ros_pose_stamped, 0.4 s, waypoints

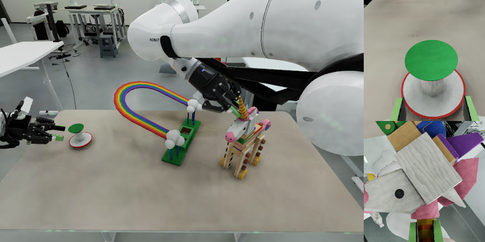R 364 -168 286, -50 -73 -47, 51 -69 52, 19. L 502 458 67, 30 -84 -46, -94 -33 0, 56. Camera -69 1 584, 79 -2 -61, -1 -100 2
right_pose: {position: {x: 0.3636, y: -0.1685, z: 0.2855}, orientation: {x: 0.844, y: 0.146, z: -0.360, w: 0.369}}
right_gripper: {position: 0.0186}
left_pose: {position: {x: 0.5020, y: 0.4581, z: 0.0666}, orientation: {x: 0.696, y: -0.493, z: 0.427, w: 0.300}}
left_gripper: {position: 0.0556}

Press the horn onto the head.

right_pose: {position: {x: 0.3654, y: -0.1699, z: 0.2843}, orientation: {x: 0.899, y: 0.025, z: -0.347, w: 0.267}}
right_gripper: {position: 0.0003}
left_pose: {position: {x: 0.5019, y: 0.4583, z: 0.0666}, orientation: {x: 0.697, y: -0.493, z: 0.427, w: 0.300}}
left_gripper: {position: 0.0552}
